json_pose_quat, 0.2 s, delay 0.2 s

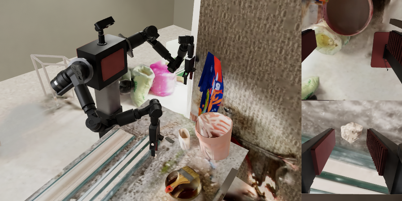R 521 -244 42, 1 0 -100, 30 -96 0, 43. L 368 470 138, -1 1 -100, 0 -100 -1, 86. Camera 1206 -1297 1281, -46 68 -56, 83 56 0
{"right": {"position": [0.521, -0.244, 0.042], "rotation": [0.000, 0.989, 0.150, 0.004], "gripper": 0.043}, "left": {"position": [0.368, 0.470, 0.138], "rotation": [0.007, -1.000, 0.000, 0.005], "gripper": 0.086}}

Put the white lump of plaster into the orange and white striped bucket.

{"right": {"position": [0.523, -0.243, 0.021], "rotation": [0.000, 0.989, 0.149, 0.002], "gripper": 0.044}, "left": {"position": [0.367, 0.472, 0.138]}}
